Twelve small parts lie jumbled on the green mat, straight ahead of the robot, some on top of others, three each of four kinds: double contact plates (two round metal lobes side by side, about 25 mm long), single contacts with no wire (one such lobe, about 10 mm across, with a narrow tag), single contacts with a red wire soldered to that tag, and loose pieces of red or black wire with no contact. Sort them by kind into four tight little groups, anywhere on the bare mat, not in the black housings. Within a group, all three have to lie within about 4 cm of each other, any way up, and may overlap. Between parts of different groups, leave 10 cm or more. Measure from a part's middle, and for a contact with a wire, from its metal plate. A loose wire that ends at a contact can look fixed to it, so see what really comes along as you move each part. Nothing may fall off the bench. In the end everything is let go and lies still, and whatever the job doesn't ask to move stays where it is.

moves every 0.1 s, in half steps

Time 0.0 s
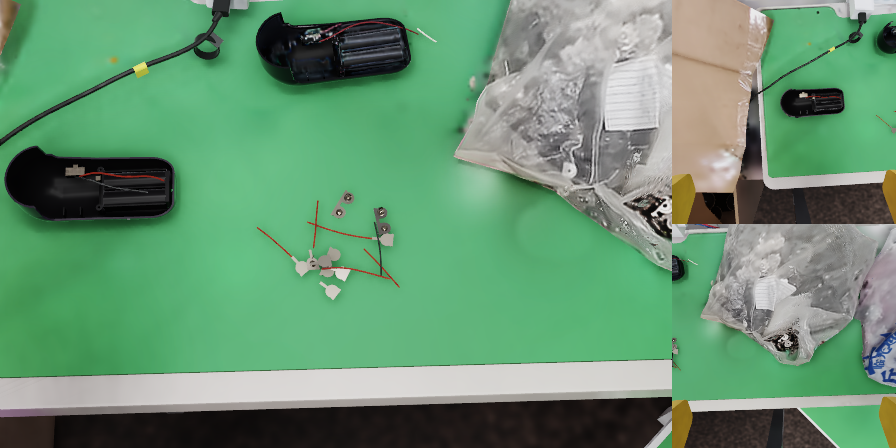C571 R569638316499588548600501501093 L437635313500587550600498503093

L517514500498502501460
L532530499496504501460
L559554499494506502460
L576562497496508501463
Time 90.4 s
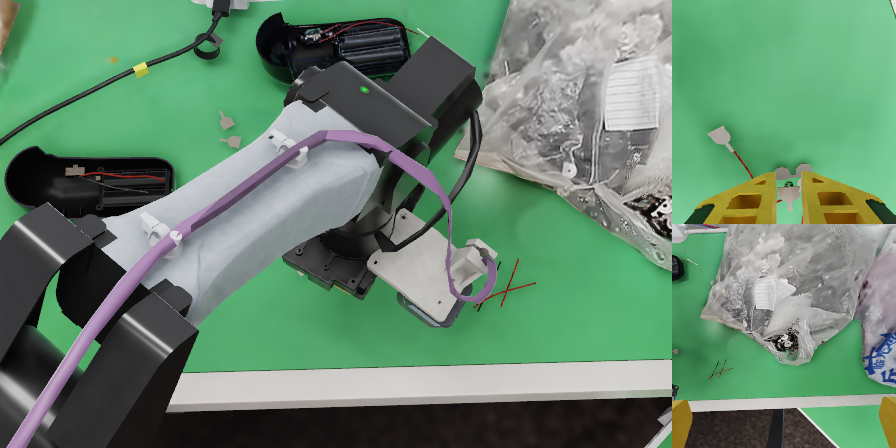C571 R569638316499588547600501501093 L504702313500600498453498412008

L451444534
L462456525
L479460512
L497460503504504499493
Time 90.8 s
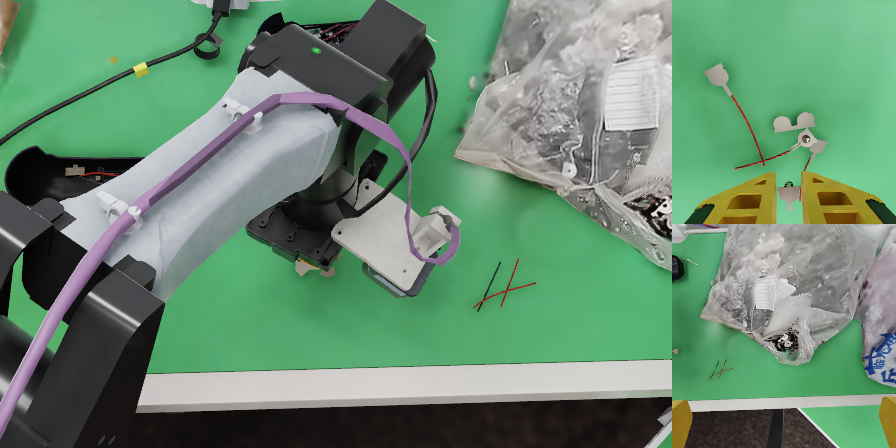C571 R569638316499588547600501501093 L498701317499600497455497411008

L503462501504504499493
L503462501505504496493
L503462501505504496493
L502466499
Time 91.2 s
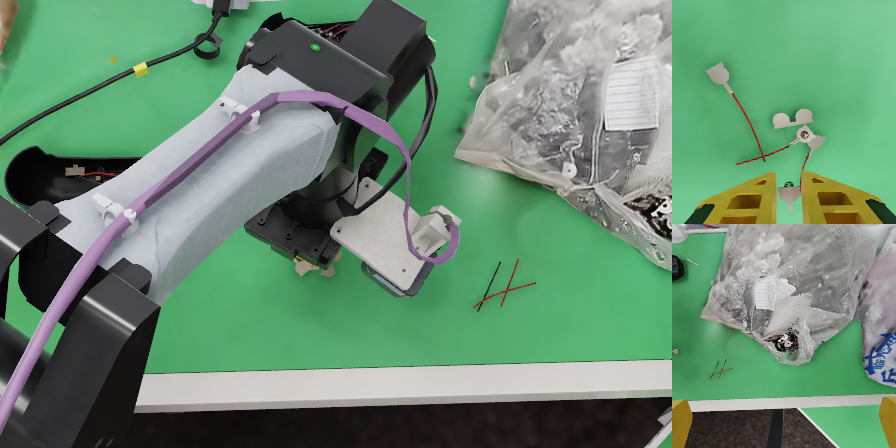C571 R569638316499588547600501501093 L498699317500600498453498412008

L503472501
L503484501
L501496497
hold
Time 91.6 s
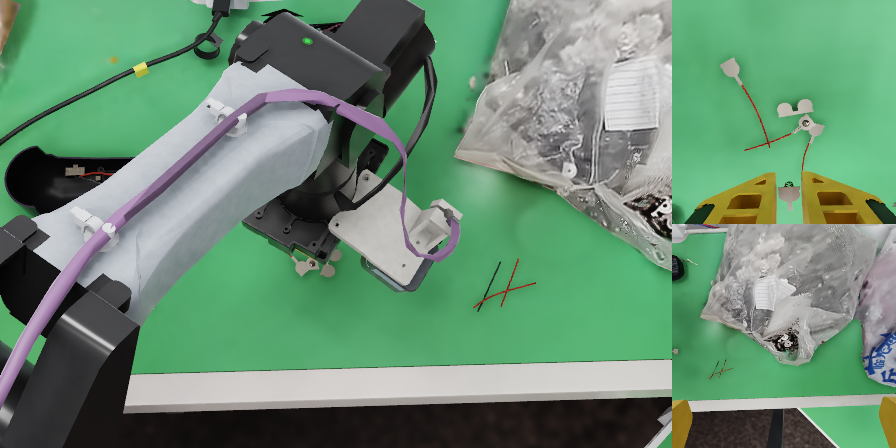C571 R569638316499588547600501501093 L498696317501600499453500412008

hold
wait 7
L485506527
L468508557
L448508599
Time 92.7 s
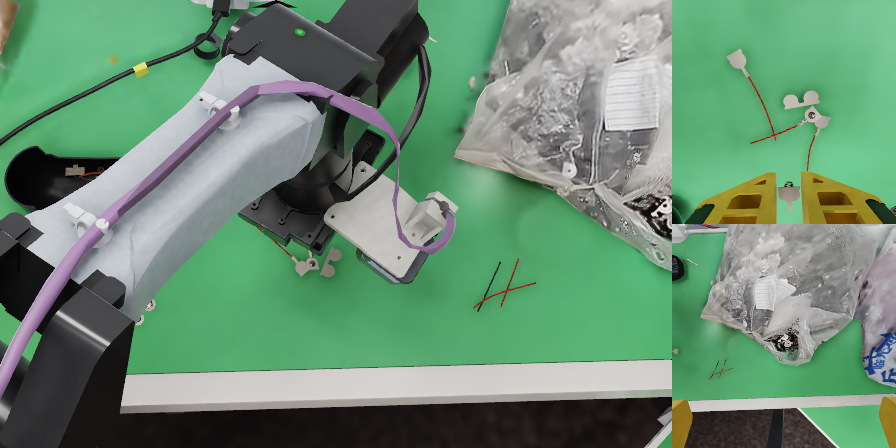C571 R569638316499588547600501501093 L496694321502600501452502412008

L427512630
L427540619493502505493
L435560593489506506493
L459574545488508507493
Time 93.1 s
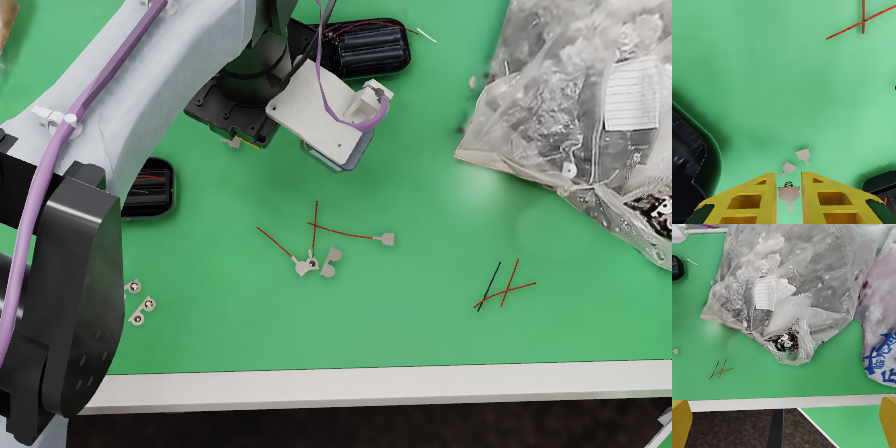C571 R569638316499588547600501501093 L486697341503600503455504411008

L478578517489508504493
L490568502491506504493
L493564503494504502493
L493564503494502502493
